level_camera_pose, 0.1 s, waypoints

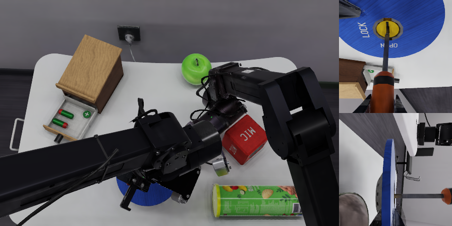R 15 769 260, -76 26 -60, -26 -96 -8, 8. L -53 684 229, -28 91 30, -42 17 -89, 20. Camera 865, 2 90 43, 100 -2 0
R504692315424526440474404492008 L487671307472591530458517411020

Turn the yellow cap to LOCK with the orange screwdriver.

R503692315423524440475403493000 L487672307472591530459517410000
